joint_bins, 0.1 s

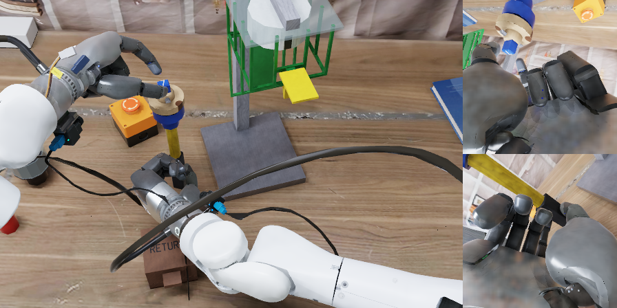R joints -16 -21 -80 -96 -134 17 31, 563 145 99, 96 -17 -21, -18 -98 -4, 19, tips -45 -145 237, -46 -176 237, -11 -127 172, 11 -127 167, 23 -134 139. L joints 45 56 13 -138 1 49 -15, 561 153 315, 22 -54 -82, 92 38 -1, 31, tips -72 144 220, -73 187 221, -32 148 128, -13 150 125, 2 166 111. Camera -5 -6 892, 60 6 -80, 7 -100 -2

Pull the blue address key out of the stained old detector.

128 128 128 128 128 128 128 0 128 128 128 128 128 128 128 128 128 128 128 128 128 128 128 128 128 128 128 128 128 128 91 128 128 128 128 128 128 128 128 128 128 128 128 128 128 128
